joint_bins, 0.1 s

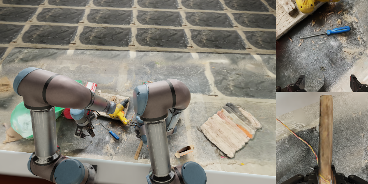R joints 106 -49 140 -175 -94 38, 301 -75 135, -8 -9 -99, 37 92 -11, 27. L joints 73 -59 124 24 90 33, 311 320 222, 0 0 -100, -77 -64 0, 87. Camera -93 -15 1308, 57 -1 -82, 1 -100 2

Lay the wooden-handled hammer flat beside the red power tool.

114 133 134 115 128 128 0 128 128 128 128 128 128 255
